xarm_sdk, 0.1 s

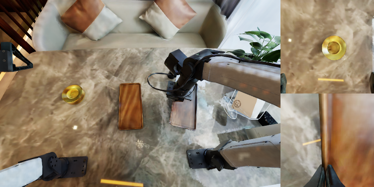R 252 -176 67, -1 1 -100, -30 -95 0, 6. L 279 352 291, 44 -2 -90, 0 -100 2, 98. Camera 53 5 544, 44 -5 -90, -5 -100 3
right.set_servo_cartesian([251.8, -175.9, 66.7, -179.9, 0.6, -17.4])
right.set_gripper_position(51)
left.set_servo_cartesian([278.6, 351.5, 290.9, 178.6, -25.9, 0.8])
left.set_gripper_position(850)

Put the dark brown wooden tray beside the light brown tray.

right.set_servo_cartesian([246.9, -146.0, 63.4, -180.3, 0.5, -12.9])
right.set_gripper_position(0)
